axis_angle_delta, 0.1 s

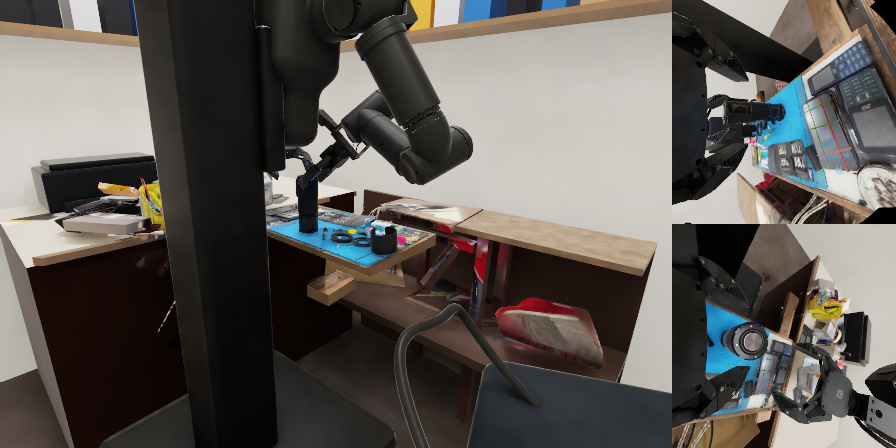R 167 131 151, -25 67 -70, 94 35 1, 103. L 194 219 149, -20 -69 -70, 96 -28 -1, 108. Camera -578 -729 388, 68 67 -30, 70 -71 0

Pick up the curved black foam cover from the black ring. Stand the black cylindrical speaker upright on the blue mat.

right position: 0.6 -1.5 1.5; gripper: 10.8
left position: 0.0 0.0 0.0; rotation: 0.97 -0.09 -0.23 0.1; gripper: 10.8
